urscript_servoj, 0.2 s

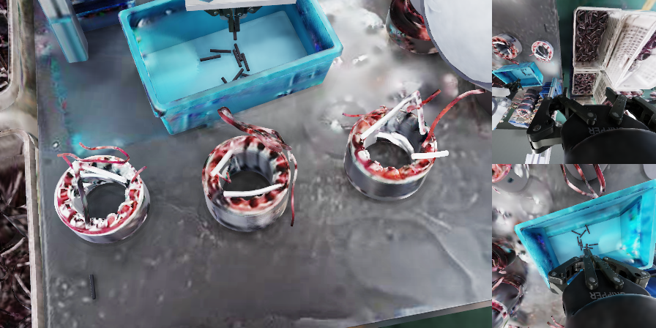R joints 14 27 4 -109 -2 137 28, 602 -109 103, 1 1 -100, 18 98 1, 3. L joints 1 -63 8 -160 5 126 4, 348 353 394, 47 0 -88, 2 100 1, 88. Camera -1 4 856, 44 -8 -89, -25 -97 -3
servoj([0.2471, 0.4652, 0.0655, -1.9085, -0.0373, 2.3882, 0.4931]) # right
rq_move(245) # right
servoj([0.0171, -1.0985, 0.1314, -2.7987, 0.0941, 2.1916, 0.0681]) # left
rq_move(0) # left

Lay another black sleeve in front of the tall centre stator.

servoj([0.2571, 0.4373, 0.0675, -1.8562, -0.0361, 2.2978, 0.5100]) # right
rq_move(255) # right
